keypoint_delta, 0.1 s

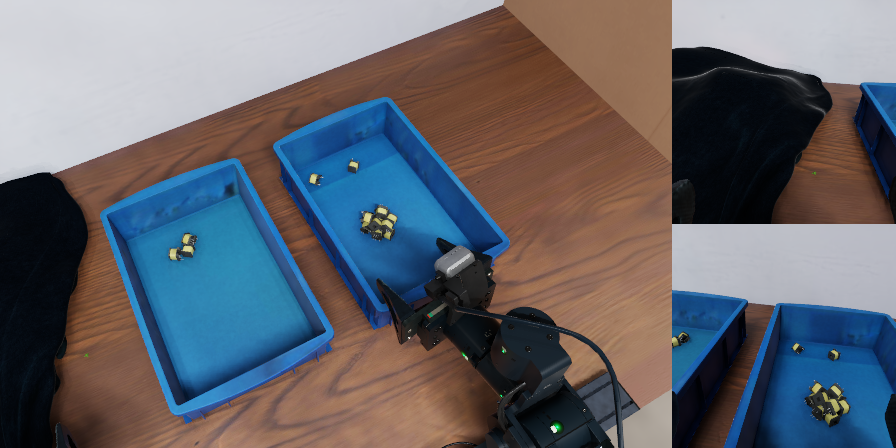R 97 648 341, -57 8 82, 82 -4 57, 92. L -341 655 113, -48 12 87, 87 -8 49, 92. Camera 834, 0 85 53, 100 0 0

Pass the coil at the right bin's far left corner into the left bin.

R497495512528509517460509475 L501494501478502483544494530
